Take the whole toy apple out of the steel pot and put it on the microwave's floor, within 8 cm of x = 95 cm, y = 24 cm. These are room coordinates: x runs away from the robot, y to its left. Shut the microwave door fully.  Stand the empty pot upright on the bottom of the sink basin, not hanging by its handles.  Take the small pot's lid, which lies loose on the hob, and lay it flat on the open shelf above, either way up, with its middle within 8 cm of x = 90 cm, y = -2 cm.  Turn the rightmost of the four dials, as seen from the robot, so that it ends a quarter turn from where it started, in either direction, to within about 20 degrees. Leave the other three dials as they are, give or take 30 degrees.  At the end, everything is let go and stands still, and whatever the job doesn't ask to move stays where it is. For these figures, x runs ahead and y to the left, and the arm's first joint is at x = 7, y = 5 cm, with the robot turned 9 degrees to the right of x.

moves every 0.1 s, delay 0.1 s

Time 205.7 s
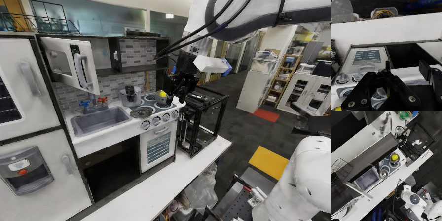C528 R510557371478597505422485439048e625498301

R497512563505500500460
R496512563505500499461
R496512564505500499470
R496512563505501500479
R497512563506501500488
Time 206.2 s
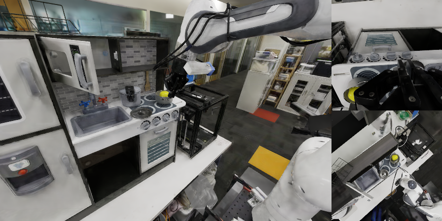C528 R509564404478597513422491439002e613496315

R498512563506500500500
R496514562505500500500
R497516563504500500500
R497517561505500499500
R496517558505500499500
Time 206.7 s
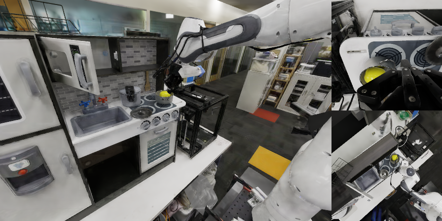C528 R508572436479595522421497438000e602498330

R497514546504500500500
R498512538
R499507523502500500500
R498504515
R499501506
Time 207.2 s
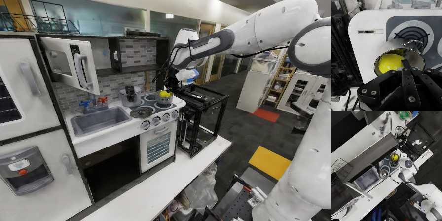C528 R507578453479594526421500438000e595501342

R500499503
hold
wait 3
R502506500
R504512500
R503519501
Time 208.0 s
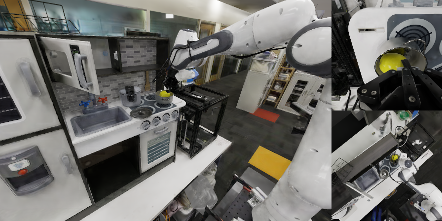C528 R507580453480594526421500438000e594502342

R501521501
R499517500
R500512500
R505504493
R511501486
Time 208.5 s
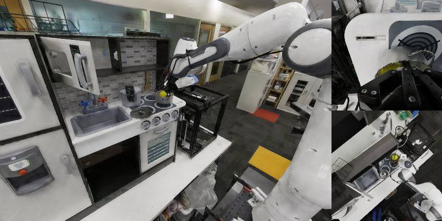C528 R508588453479594526421500438000e595502342

R517499478
R520499475
R516501480
R512501485
R504492494
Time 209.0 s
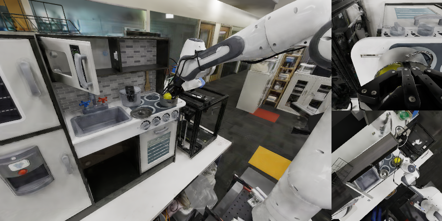C528 R516587443480594527421500438000e600498335

R500484499
R498479503498505500500
R498481504496509499500
R496489508493517498540
R495497510491524498540
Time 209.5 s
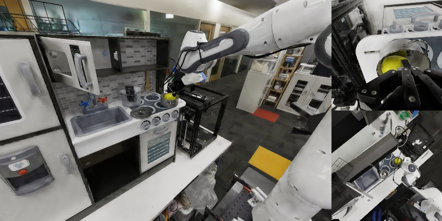C528 R516579444483596524413497450003e599499336

R494502512490526497540
R494501512490527498540
R495499511490527498540
R494500511490527498540
R493500510490527498537
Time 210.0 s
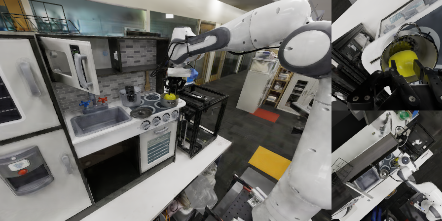C528 R514580450496599511400496499046e591505347

R493500510489526498529
R495499507492519499520
R496499505495512499512
R498499501498506500500
R498499499
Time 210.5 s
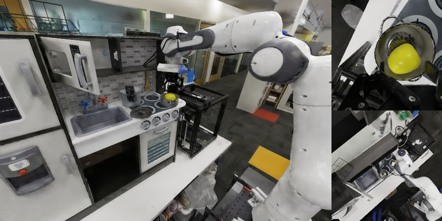C528 R512580453501600500404501529075e584512356

hold
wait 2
R498504501500493500500
R498507502500487500500
R499516503500488500500
R500521503500491500500
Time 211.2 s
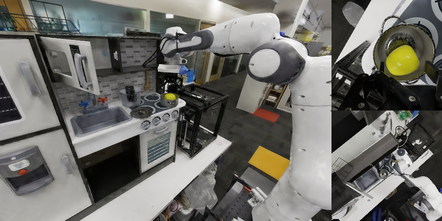C528 R511583454501600499401501516075e583513357

R500525501500495500500
R499525500
R500519500
R500514501
R501506500501500501460
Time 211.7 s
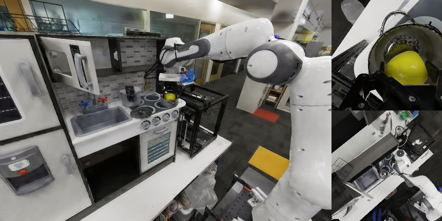C528 R511594454501600499401501512075e583513358

R501502500501500500460
R501501499500500500460
R500502500500500500460
R500502500500500500460
R500502500500500500460
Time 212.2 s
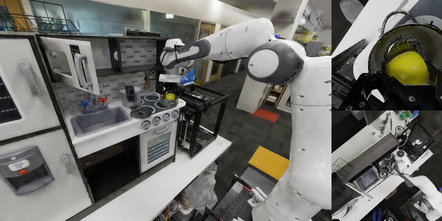C528 R511594454500600500401500512070e583513357

R500495499
R500489499
R500473497
R501460496
R501460496
R500468497
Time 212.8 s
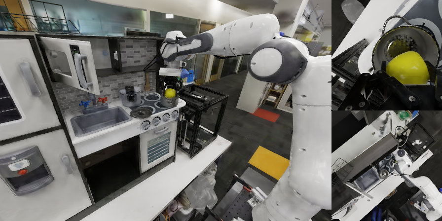C528 R511581453500600500401500512070e584512357

R499482499
R500487499
R500494499
R500497500
hold
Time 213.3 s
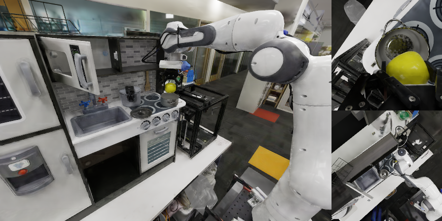C528 R511576452500600500401500512070e584512356

hold
R500498500
R500498500
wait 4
R496495496502498501490
R491490491505496502490
R478479479511491504490
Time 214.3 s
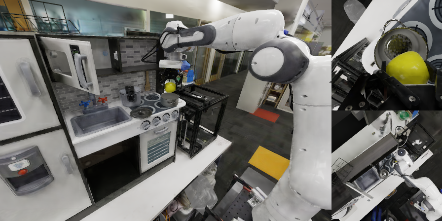C528 R509574451499600503400498509070e585510353

R470472471516488505490
R463466465519486506490
R463466464520486507490
R462467466520485507490
R461468466521485507490
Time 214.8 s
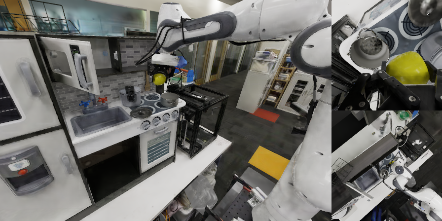C528 R489556434483593533402489481070e592501336

R458470468520485507490
R455473469520486507490
R452477471519486507490
R448478471520486507490
R446481472519486507490
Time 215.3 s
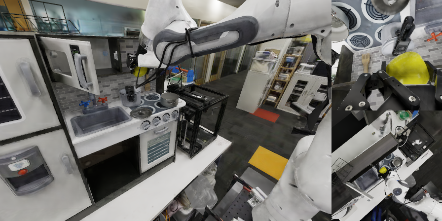C528 R464540417460573556414490451070e595498328

R444482474519486507490
R444486481517487506490
R446487488515489505490
R450492504510493504490
R452497516507496503490
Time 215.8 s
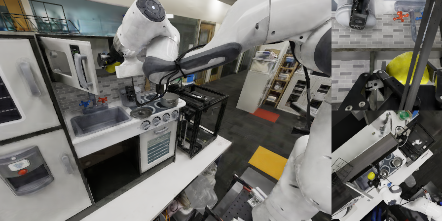C528 R436533408441551562427499432070e585503333

R455502531504498501490
R455505536
R460505536
R464504531
R474506520
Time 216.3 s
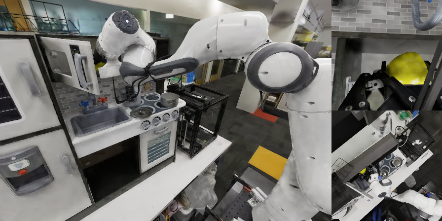C528 R416537425440549563428501431070e566517345

R482508514
R491509508
R495508506
R498506502
R499505501
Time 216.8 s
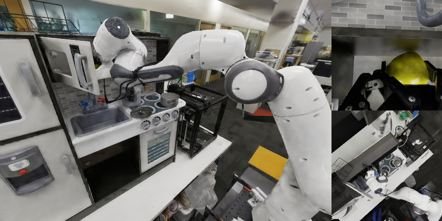C528 R411539429440548563428500431070e559526349

R499505500499500500518
R499505500499500500518
R499505500499500500518
R499502500500499500512
R500498500
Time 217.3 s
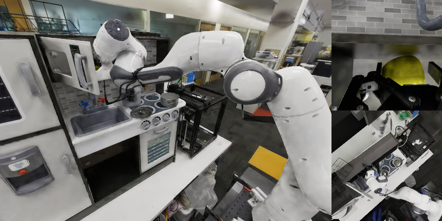C528 R410541429439549563428500431088e559526349

hold
hold
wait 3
R506497494
R512494488
R526489476
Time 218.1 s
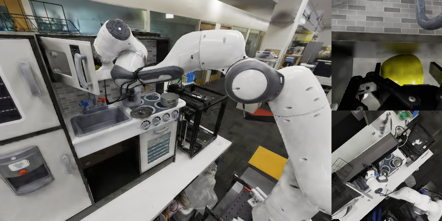C528 R412540427439549562429500430088e563522347

R534486468
R541488459499501500460
R542489456499501499460
R543492453499501498460
R545492452499501499460
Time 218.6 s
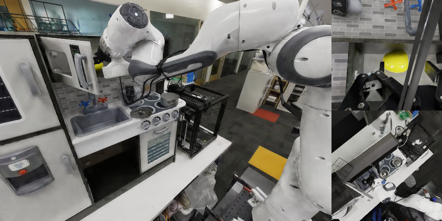C528 R431532407440550562428500430066e582505333

R546493450499501499460
R546493450499501499460
R543493451499501498460
R541493450499501498469
R532495448499501499478
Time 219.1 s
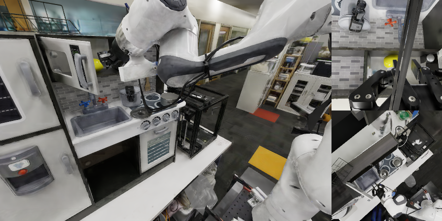C528 R454528381442552562427500431021e605496317

R524497446499501500487
R513500445
R509500446
R497500451
R487499455
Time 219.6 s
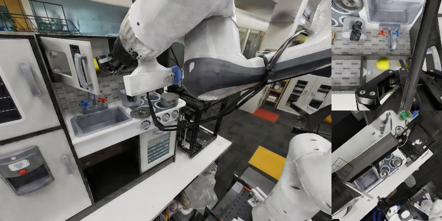C528 R461527353442553562427500431007e614496309

R470499463
R460498468
R456498475
R458498478
R466496495
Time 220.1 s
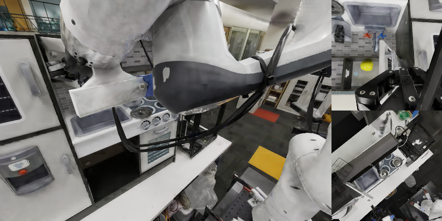C528 R443528336442554561427500431007e602497312

R471496510
R485495529
R495496533
R513496538
R525498539
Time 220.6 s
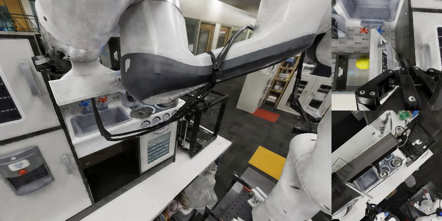C528 R437526349442553562427500432007e595498316

R531500547
R528500552
R520501557
R515500558
R508500558
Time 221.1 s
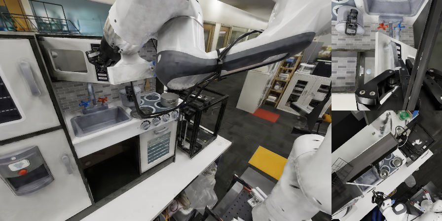C528 R451526377442553562426500432007e603496317

R503500559
R494500560
R490500560
R487499551
R486499543
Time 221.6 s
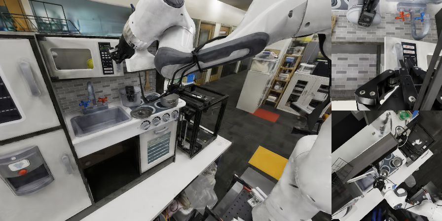C528 R450527408442553562427500432007e597498325

R488498529
R490498521
R493499512
R494499510
R495499508
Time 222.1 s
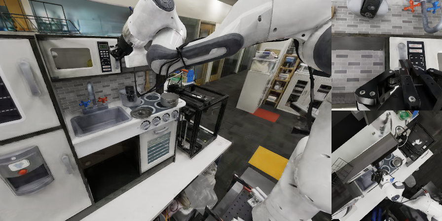C528 R446527418442553562427500432007e590500332

R495499506
R496499504
R497500504
R498500503
R498500501
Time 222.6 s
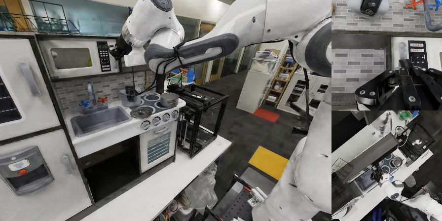C528 R445527420442553562427500432007e589501333

hold
R498500500
hold
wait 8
R504501496
R511502492
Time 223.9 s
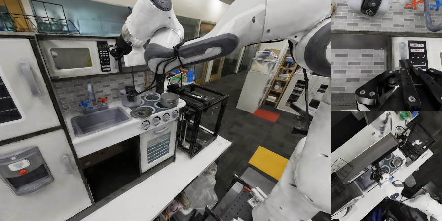C528 R445527420442553562427500432008e591500332

R529509486499499498500
R544514483498500497500
R551526493494498494522
R550535505492497491522
R547539517490495489519
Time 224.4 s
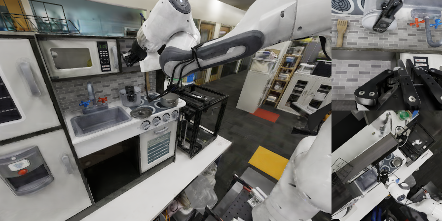C528 R464537417446562556429501430019e600497325

R546538517490495489511
R547538514489495489500
R548539515489496489500
R547539516489496489500
R545539516489496489500
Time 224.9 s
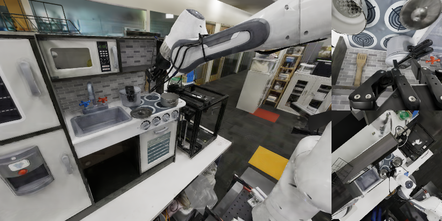C528 R488557427457581539434502425030e605496325

R538539516490496490500
R533541517491496491500
R521536515493497493500
R515529513494498494500
R507518507496499496500
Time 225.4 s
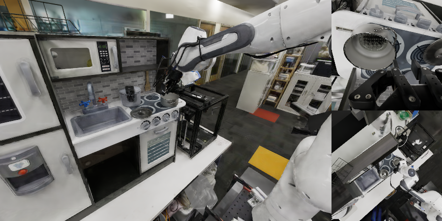C528 R503576435469592524439500421030e602497330

R505512504498499498500
R503504501
R502501499
R502500499
R502500499
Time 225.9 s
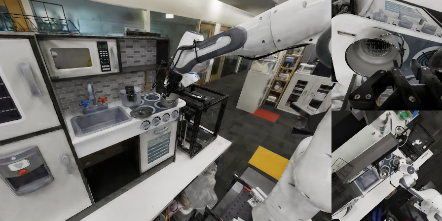C528 R504579437470593523440500420030e600498332

R502500498
R502500498
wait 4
R499506502
R497512504
R494520507
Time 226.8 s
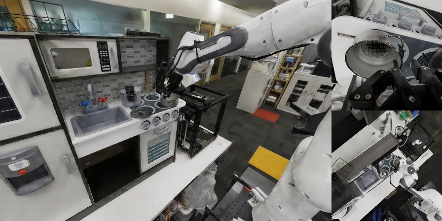C528 R504581437470593522440500420030e600498333

R493523508
R494517506
R496510503
R498503501500500500470
R499501500500500500470
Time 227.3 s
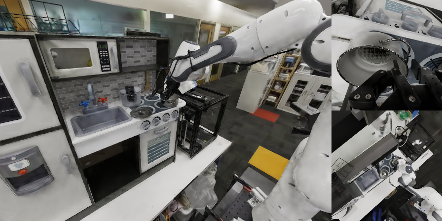C528 R502589439470593523440500420027e596500336

R499501501500500500473
R499500501500500500482
R499501500500500500491
hold
R499492500
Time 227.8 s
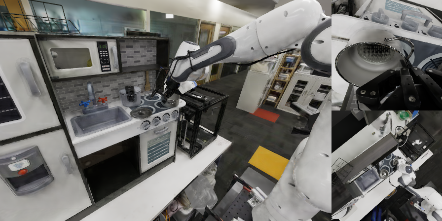C528 R502589439470593523440500420004e596499336

R499484500
R500480500
R502482499
R502492500
R501497501
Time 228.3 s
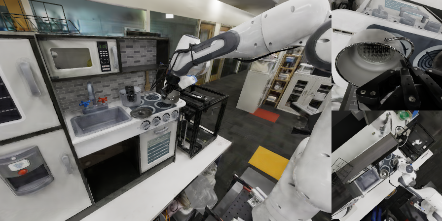C528 R501582439470593522440500420004e597499335

hold
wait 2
R497499493
R493499485500501499496
R483499465500503500496
R477498452500504500496
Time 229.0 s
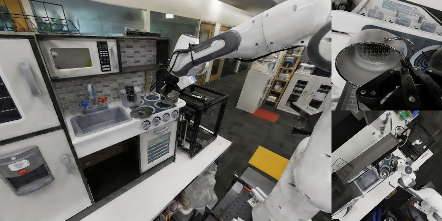C528 R498582433471593522438500421004e598499333

R472498443500505500496
R471498444501505500496
R468499448501505499496
R465499449501505500496
R460499454500506500496
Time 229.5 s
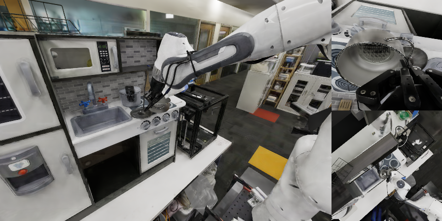C528 R481582404473593525432500427004e597498327

R456499458500506500496
R451501464500506499496
R448500468501505499496
R447500479501505499496
R447500488500505499496
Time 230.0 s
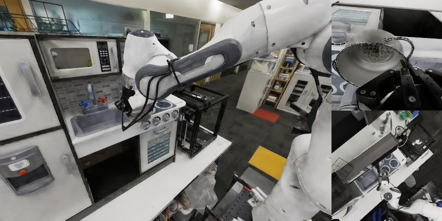C528 R456582384475593528425500434004e584503330

R448502501500504499496
R447502507
R447502515500502500496
R447502519
R453505520501502499496
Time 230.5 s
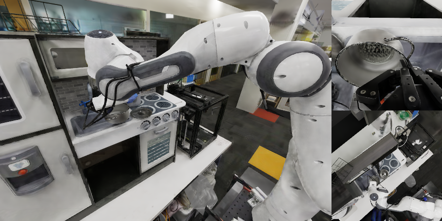C528 R429584389476593528422499437004e562518337

R458507516
R474517508
R488526504
R499533502
R500533501
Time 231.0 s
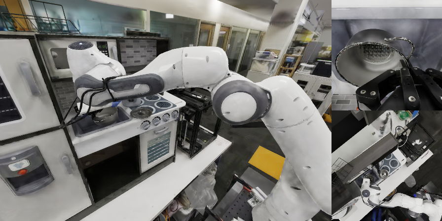C528 R417596393478593529421501438004e548535341

R501526500
R500519500
R500511500
R500509500
R500506500500501501522
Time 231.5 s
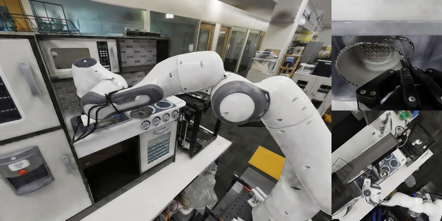C528 R417605393478593529422501438004e548535342

R500503499500501500522
R501503499500500500520
R500500500500500500511
hold
hold
